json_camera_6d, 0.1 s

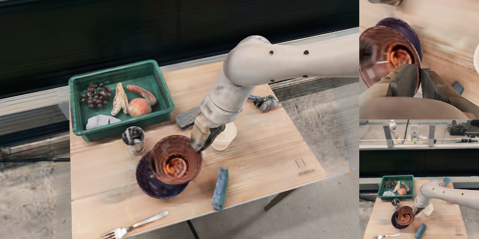R 51 77 670, -36 69 63, 78 -15 61, 6. Camera 736, 0 -56 -83
{"arm": {"position": [0.051, 0.077, 0.670], "rotation": [-0.513, -0.711, 0.481, 0.779, -0.150, 0.609], "gripper": 0.006}}

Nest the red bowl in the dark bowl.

{"arm": {"position": [0.036, 0.081, 0.670], "rotation": [-0.518, -0.710, 0.478, 0.775, -0.153, 0.613], "gripper": 0.000}}
